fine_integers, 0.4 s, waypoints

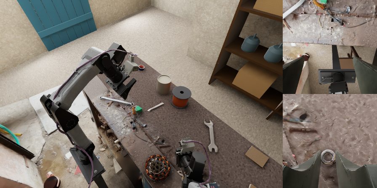R 384 16 19, 46 79 -40, 87 -50 1, 25. L 279 357 288, 45 0 -89, -1 -100 0, 87. Camera -4 -133 845, 45 53 -72, 76 -65 0
38439,1596,1855,-19420,-11334,-12860,2471,27927,35669,28752,30561,-157,7237,8700

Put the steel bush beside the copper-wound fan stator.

36937,1676,492,-19444,-11466,-12487,664,27933,35666,28775,30557,-156,7254,8700
